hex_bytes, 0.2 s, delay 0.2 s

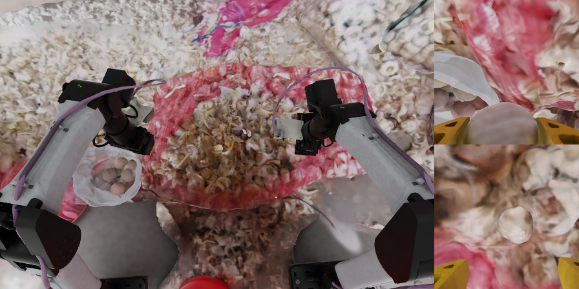R 254 660 267, 1 97 23, 9 -23 97, 64. L -219 619 219, 8 100 -6, 95 -9 -29, 44. Camera 789, 0 94 34, 100 0 0

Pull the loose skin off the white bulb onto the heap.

8017FD8048008008005117507988168717D69AEFFF
